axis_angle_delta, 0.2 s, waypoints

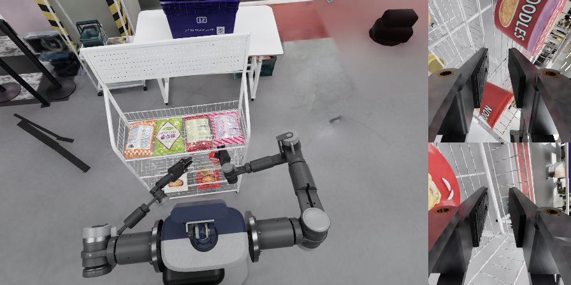R 591 -110 -147, 86 11 -50, 51 -22 83, 20. L 540 84 -209, 68 -55 -48, 59 1 81, 20. Camera -104 -42 1163, 48 -3 -87, -10 -100 -2

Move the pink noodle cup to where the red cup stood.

right position: -1.7 4.8 0.2; rotation: 0.20 -0.89 0.42 2.3; gripper: 2.0
left position: 1.7 4.3 -0.2; rotation: -0.04 -0.96 -0.28 2.1; gripper: 1.9
